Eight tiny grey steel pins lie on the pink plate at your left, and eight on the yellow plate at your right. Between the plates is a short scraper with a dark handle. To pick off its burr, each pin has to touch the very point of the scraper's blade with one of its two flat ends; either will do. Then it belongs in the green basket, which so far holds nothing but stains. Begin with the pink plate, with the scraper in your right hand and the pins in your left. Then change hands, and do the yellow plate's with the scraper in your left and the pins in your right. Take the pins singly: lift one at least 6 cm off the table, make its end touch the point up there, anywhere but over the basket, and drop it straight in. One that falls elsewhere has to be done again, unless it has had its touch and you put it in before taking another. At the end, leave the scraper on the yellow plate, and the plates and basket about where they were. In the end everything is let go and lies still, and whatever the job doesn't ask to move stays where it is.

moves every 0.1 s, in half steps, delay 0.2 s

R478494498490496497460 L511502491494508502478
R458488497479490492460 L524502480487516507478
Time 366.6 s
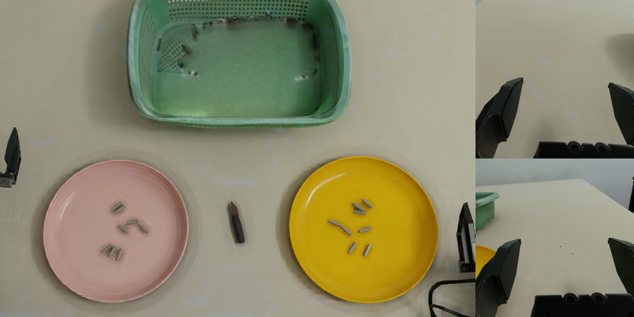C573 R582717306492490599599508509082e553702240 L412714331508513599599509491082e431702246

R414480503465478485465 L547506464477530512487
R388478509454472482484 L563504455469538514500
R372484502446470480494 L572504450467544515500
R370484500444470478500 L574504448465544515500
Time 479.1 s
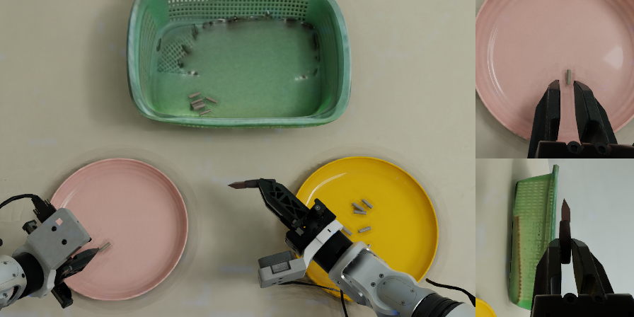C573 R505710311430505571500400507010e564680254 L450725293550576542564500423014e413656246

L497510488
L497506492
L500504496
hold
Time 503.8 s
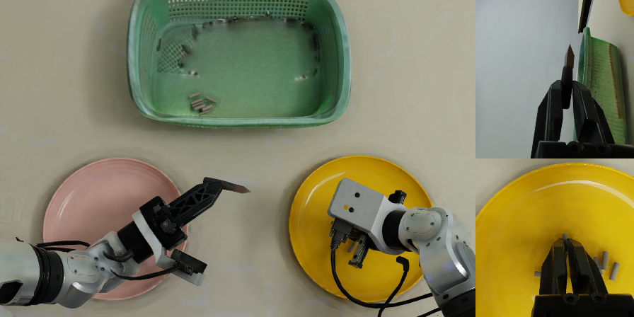C573 R531731301447581523541500591004e566682248 L493706309582493557503600509011e430674275

R416402507563484481497
R408404503565484481497
R412418505559486481497
R420428508553490482497
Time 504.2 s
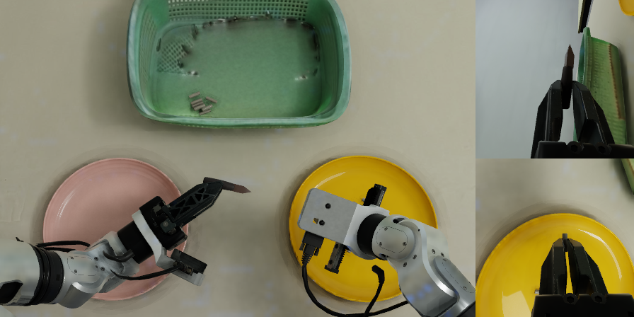C573 R521718302452577542534472590004e567678247 L493706309582493557503600509011e430674275

R442462507531494488497
R464488505513500493497
R488502505
R496500502
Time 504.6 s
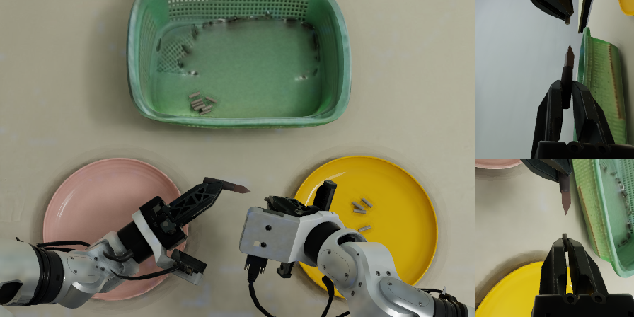C573 R508707304454567558525447581004e564679254 L493706309582493557503600509011e430674275

hold
hold
hold
hold
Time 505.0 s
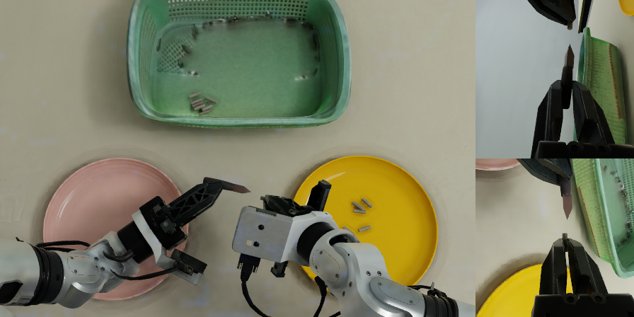C573 R507707304456567559526446580004e563680256 L493706309582493557503600509011e430674275

R494500506
R491500511
R489502513
R495504508
R500504504
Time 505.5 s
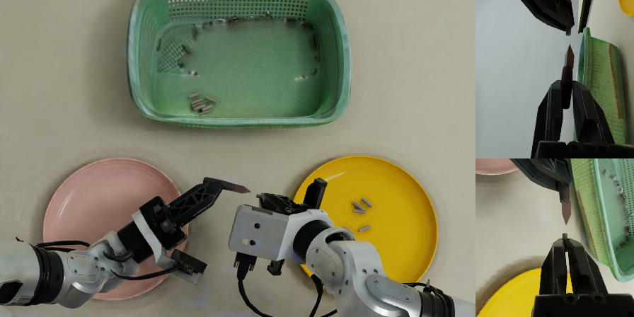C573 R505707305455567559525446580004e562680256 L493706309582493557503600509011e430674275

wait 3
L504500500
L508498499
L508498499
L508500499
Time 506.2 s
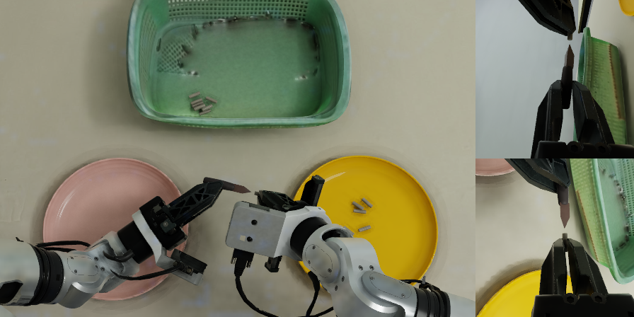C573 R505708305455567560525446580004e562680257 L493706309582493557503600509011e430674275

L506500500
L506500500
L506500500
L506500500
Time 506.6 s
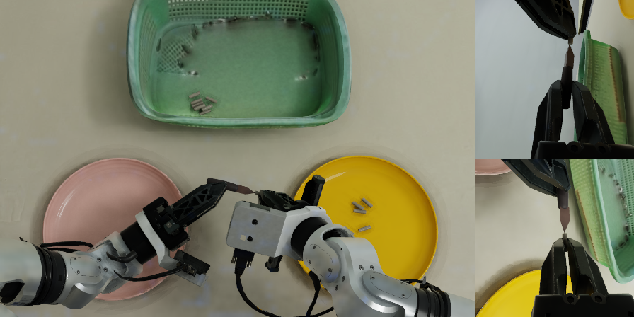C573 R505708306456567560526445580004e562680257 L494706309582492557503600510011e430674275

L504500500
hold
hold
hold
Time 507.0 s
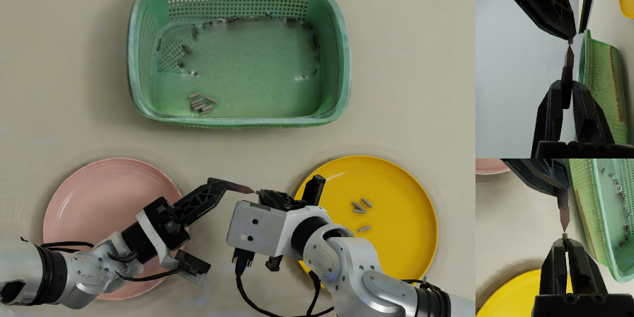C573 R506708306456567560526445580004e562680257 L494706309582493557502599510011e431674275

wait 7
R504500498 L494500498
R512500495 L488502501
R523496516 L488502501
R535494541 L488502503
R540490577500506500497 L492504503
R541492593498508500497 L492504501
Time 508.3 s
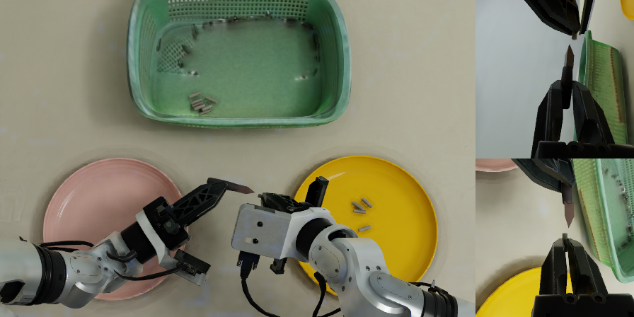C573 R507708306454567558524447581004e563679256 L494706309582492556504600509011e430674275

R537500607492516505497 L492504501
R537506615487522509497 L492504501
R534514620477534516497 L496504500
R536520620472542520497 L498504500
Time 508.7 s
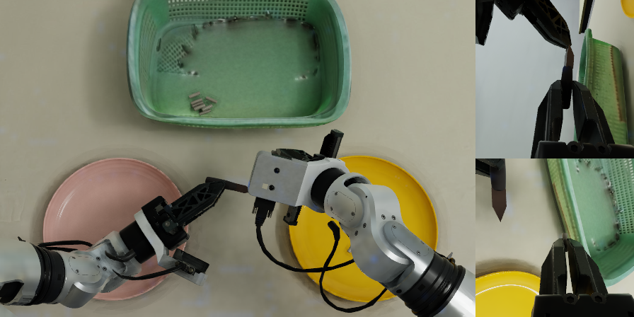C573 R510707321454567557528450582004e559677261 L493706309582492557503600509011e430674275

R534520598473540518497
R536518577477536516497
R530508544487524509514
R522502520494514504511
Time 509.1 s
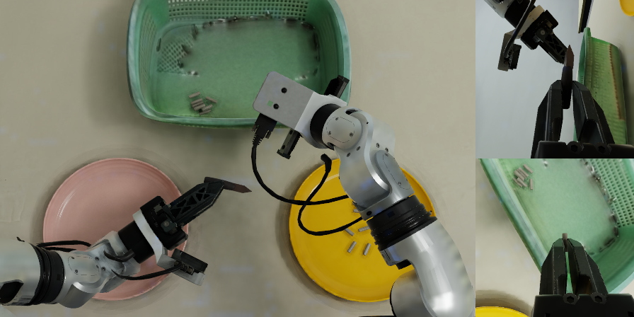C573 R512710339456571555548466581004e548676272 L493706309582492557503600509011e430674275

R519494509500508500508
R509490507
R508490505
R506490506
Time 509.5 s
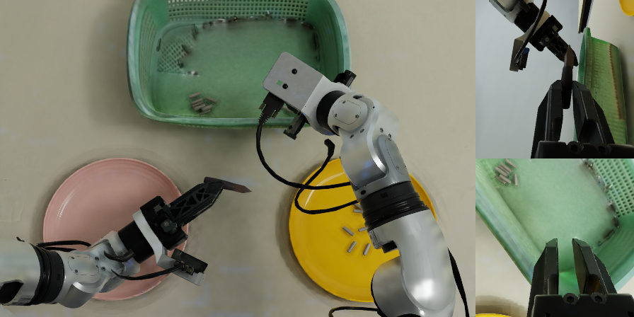C573 R515712343459573555554471579014e543675274 L493706309582492557503600510011e430674275

R504490504
R504494504
R502496502
hold
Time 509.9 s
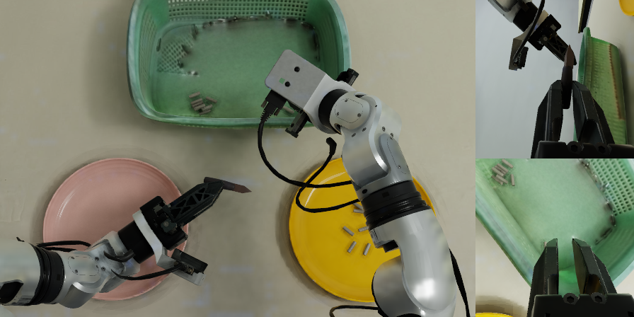C573 R515711343459572556555471578014e543675274 L493706309582492557503600510011e430674275

hold
hold
hold
R511496481498500500500
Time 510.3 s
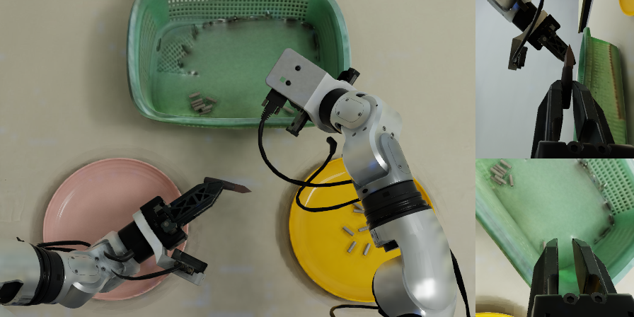C573 R515710343459572556555470578014e544675274 L493706309582492557503600509011e430674275

R521492460494502502500
R534492423490504505500
R534494399485504509500
R537500387483504511500
R533504387483504513500
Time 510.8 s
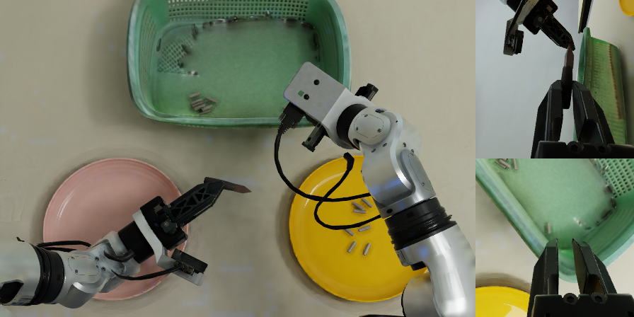C573 R522710335461574555558474577014e553675268 L493706309582492557503600509011e430674275

R533518391483504513500
R536526395483506513500
R531536409485506513500
R530538421489504513500e524508424
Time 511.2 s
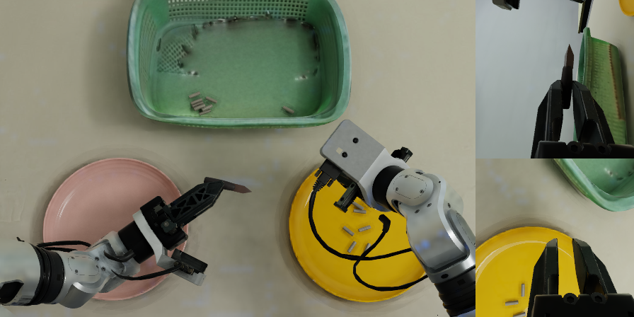C573 R531713315459578547563487577014e565676254 L493706309582492557503600509011e430674275

R521542438491504513500e513512439
R524544450495504508500
R518536471498502504500
R513532481498502504500
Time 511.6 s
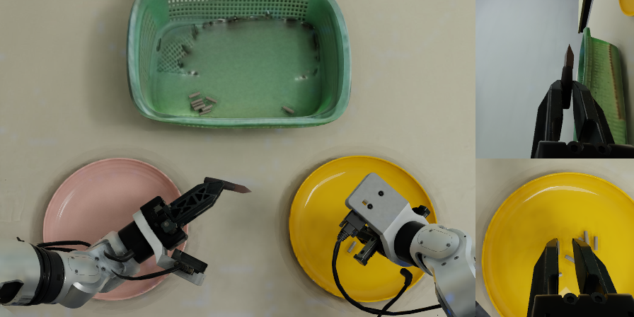C573 R536722300454579541566500575014e570677241 L493706309582492557503600509011e430674275

R509520493
R508514493
R506510494
R506510494
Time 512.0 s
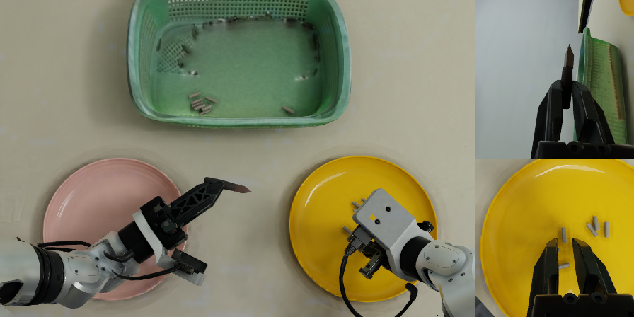C573 R537725297453578541567501574014e570678238 L493706309582492557503600509011e430674275

R506510494
R506510494
R504508494
R502504496
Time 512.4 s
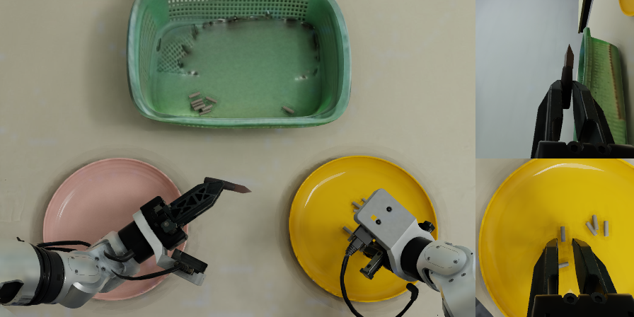C573 R537726297453578541567502574014e570678238 L493706309582492557503600509011e430674275

hold
hold
hold
R494508506500498498500
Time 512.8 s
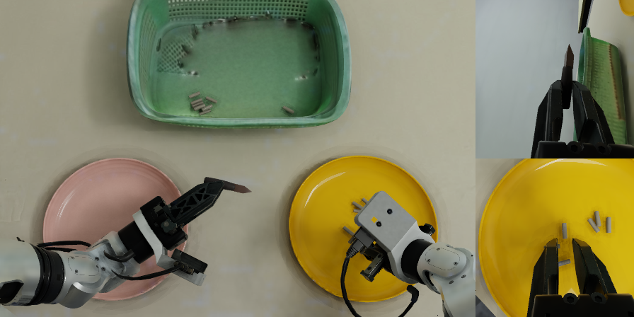C573 R538727297453579540567502574014e570679238 L493706309582492557503600509011e430674275

R489512513500496498500
R487518515
R495516508498496498500
R498516504
R500516502
